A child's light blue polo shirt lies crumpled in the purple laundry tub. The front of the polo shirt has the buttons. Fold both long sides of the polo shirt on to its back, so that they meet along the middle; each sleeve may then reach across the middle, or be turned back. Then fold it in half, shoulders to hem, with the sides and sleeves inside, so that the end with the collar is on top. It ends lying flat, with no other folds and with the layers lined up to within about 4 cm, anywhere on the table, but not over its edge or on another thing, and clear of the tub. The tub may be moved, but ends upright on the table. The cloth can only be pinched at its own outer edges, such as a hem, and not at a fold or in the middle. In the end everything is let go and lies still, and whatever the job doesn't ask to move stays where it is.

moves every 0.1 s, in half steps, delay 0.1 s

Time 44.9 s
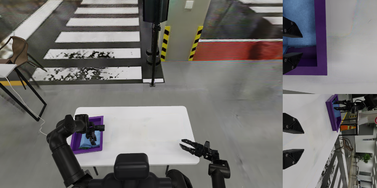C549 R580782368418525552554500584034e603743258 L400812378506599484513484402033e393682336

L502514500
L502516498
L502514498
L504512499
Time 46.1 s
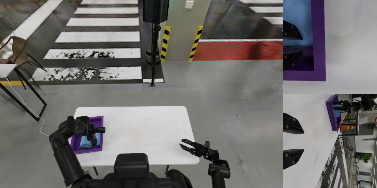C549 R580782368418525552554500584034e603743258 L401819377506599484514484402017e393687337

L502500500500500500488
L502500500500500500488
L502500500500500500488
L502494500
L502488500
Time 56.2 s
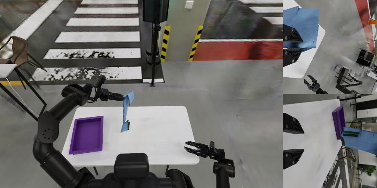C549 R588784363413528541543499590034e606741266 L471700414583551522539474412012e393655321

L552518463
L554520459
L555522457
L557522457
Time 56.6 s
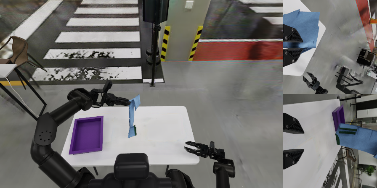C549 R588784363413528541543499590034e606741266 L482704406583550522540474412012e392654319

L536514472
L536514472
L547518468
L559522458
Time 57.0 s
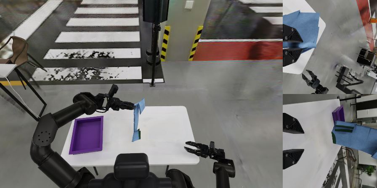C549 R588784363413528541543499590034e606741266 L491707400583550523540474412012e392654319

L538518470
L538518470
L549520468
L559526456
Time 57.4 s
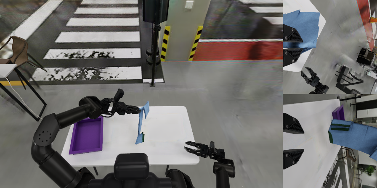C549 R588784363413528541543499590034e606741266 L500711394584550523540474412012e393654319

L536518470
L536518470
L549520468
L559528456
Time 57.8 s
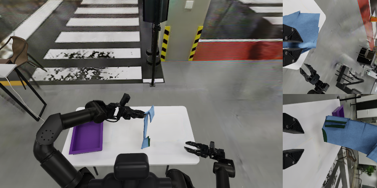C549 R588784363413528541543499590034e606741266 L509714388584550523540474412012e395654321

L538518470
L536518472
L542518473
L531516473
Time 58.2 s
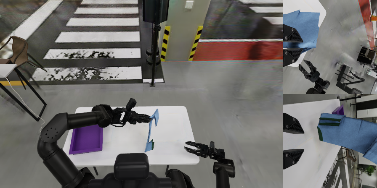C549 R588784363413528541543499590034e606741266 L518718382584550523540474412012e399654324

L526512478
L528512481
L529514477
L516508489
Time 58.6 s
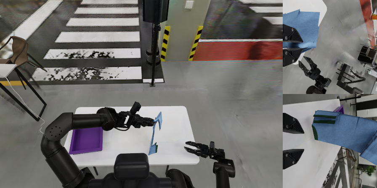C549 R588784363413528541543499590034e606741266 L524721377584550522539474412012e402654326

L512506490
L514508490
L514508488
L512506492
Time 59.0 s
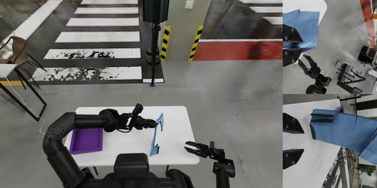C549 R588784363413528541543499590034e606741266 L527722375584550522539474412012e404654327

L512506492
L512506492
L512506490
L507504495
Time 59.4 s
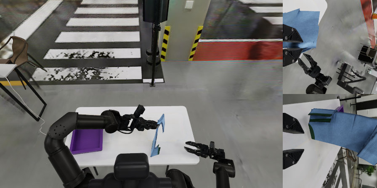C549 R588784363413528541543499590034e606741266 L530723374584550522539474412012e406654328

L503504496
hold
hold
hold
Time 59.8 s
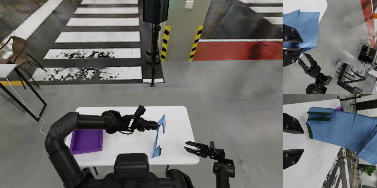C549 R588784363413528541543499590034e606741266 L530723373584550522539473412012e406654329

hold
hold
hold
hold
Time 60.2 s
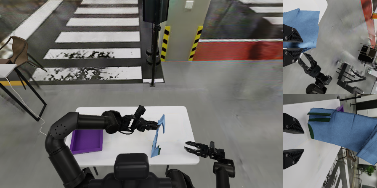C549 R588784363413528541543499590034e606741266 L530723373584550522539473412012e406654329

hold
hold
hold
hold
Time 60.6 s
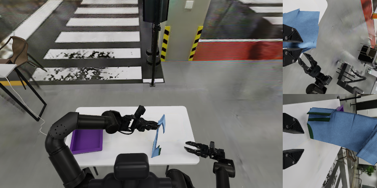C549 R588784363413528541543499590034e606741266 L530723373584550522539473412012e406654329

hold
hold
hold
hold
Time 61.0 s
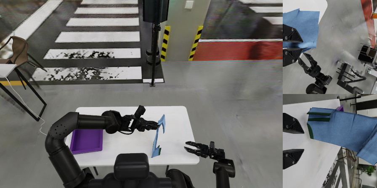C549 R588784363413528541543499590034e606741266 L530723373584550522539473412012e406654329

hold
hold
hold
hold
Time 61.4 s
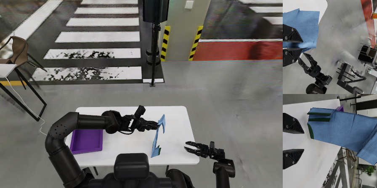C549 R588784363413528541543499590034e606741266 L530723373584550522539473412012e406654329

hold
hold
hold
hold
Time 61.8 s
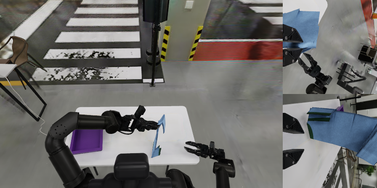C549 R588784363413528541543499590034e606741266 L530723373584550522539473412012e406654329

hold
hold
hold
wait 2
L470526511500494498490
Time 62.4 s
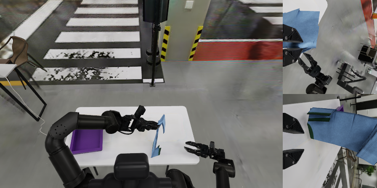C549 R588784363413528541543499590034e606741266 L530723373584550522539473412012e405655329

L439550521501486496490
L425570523497482495490
L428570517497486493490
L430572518496486491490
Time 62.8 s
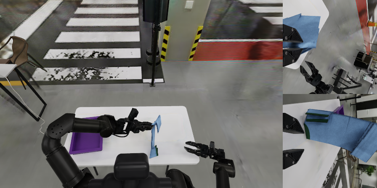C549 R588784363413528541543499590034e606741266 L519732377583547530545473415012e397662329

L429576520496484491490
L431576520494484491490
L432576518492484488490
L434576518492484486490
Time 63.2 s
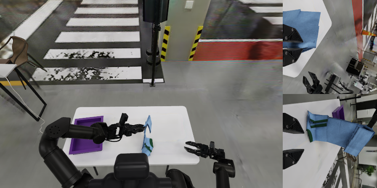C549 R588784363413528541543499590034e606741266 L505746382583541538552468421012e387675329

L431580520493482484490
L431580522493480484490
L431584520491478484490
L435582521490474486490
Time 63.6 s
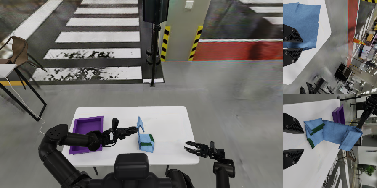C549 R588784363413528541543499590034e606741266 L492761386582533547557459429012e380690327

L434584518490470488490
L434582516488468488490
L434584516486466489490
L436582519484466489490
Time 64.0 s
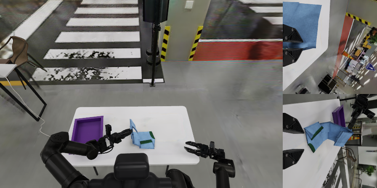C549 R588784363413528541543499590034e606741266 L479777390573529562567448446012e377704325

L438580519482466489490
L438582517478466488490
L438580515476468487490
L442574516476472487490
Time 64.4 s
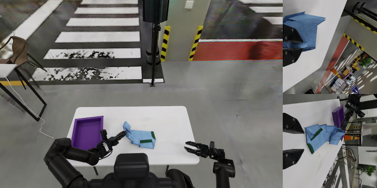C549 R588784363413528541543499590034e606741266 L466793394558533574572436472012e377716323

L444570518476474487490
L448566517476478487490
L451564513474480485490
L453560514474482485490
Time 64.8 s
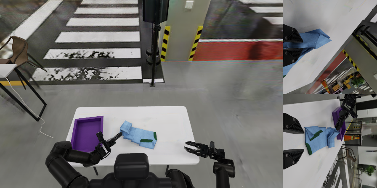C549 R588784363413528541543499590034e606741266 L455807398548542577568426498012e377721320

L455558514474484487490
L472532509487492494490
L491506506
hold
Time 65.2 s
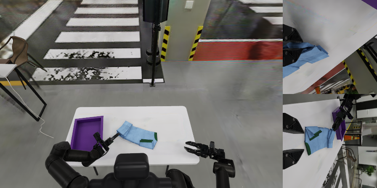C549 R588784363413528541543499590034e606741266 L448816400545549575562423513012e376723318

hold
hold
hold
hold
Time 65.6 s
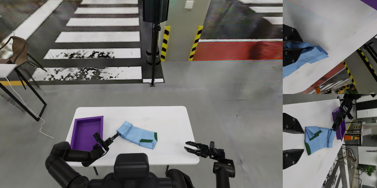C549 R588784363413528541543499590034e606741266 L448816400545549575562423513012e376723318

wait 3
L500500500500500500514
L500500500500500500506
hold
hold
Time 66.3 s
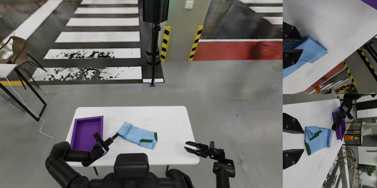C549 R588784363413528541543499590034e606741266 L448816400545549575562423513018e376723318

hold
hold
L497492495500500500516
L495486493500500500516
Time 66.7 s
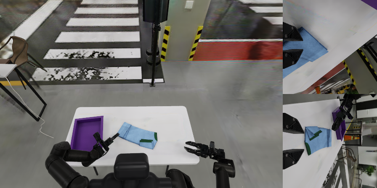C549 R588784363413528541543499590034e606741266 L448816399545549575562422513021e375722318

L490470488500498500514
L489458484500500500506
L488446479500504502500
L488440475499506506500
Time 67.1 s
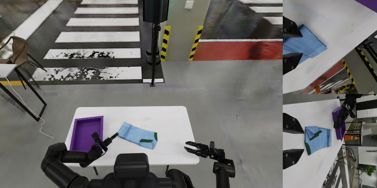C549 R588784363413528541543499590034e606741266 L446810397545549574562423513034e372718314

L492444478499514516500
L497452481500524522500
L502458488500532533500
L504466491501538541500
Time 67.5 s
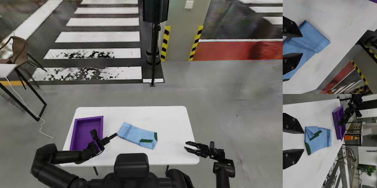C549 R588784363413528541543499590034e606741266 L445800391548557567574433505034e366709308

L507464495503542541500
L505468497502540543500
L504470499502542545500
L509468496500544545500
